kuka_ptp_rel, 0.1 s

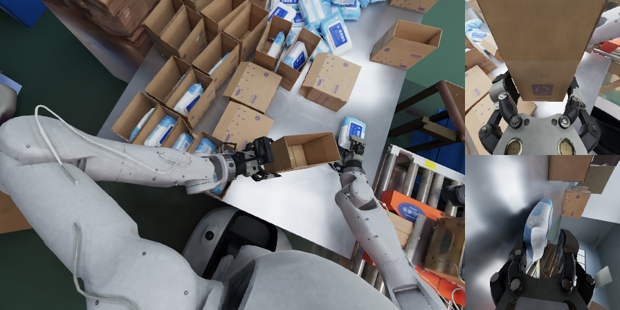R joints -61 -66 36 -73 -134 -1 32, 551 -145 48, 90 8 -43, 43 4 90, 58. L joints 9 -17 39 -124 35 14 23, 324 127 210, 59 -73 -33, -79 -62 -4, 98. Camera 161 203 858, 18 7 -98, 42 -91 1

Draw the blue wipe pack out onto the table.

R: PTP_REL {A1 0.01, A2 -0.04, A3 -0.02, A4 0.09, A5 -0.08, A6 0.15, A7 -0.07}
R: GRIP(58.1)
L: PTP_REL {A1 -0.40, A2 -0.16, A3 0.43, A4 0.01, A5 -0.16, A6 0.08, A7 0.09}
L: GRIP(88.5)
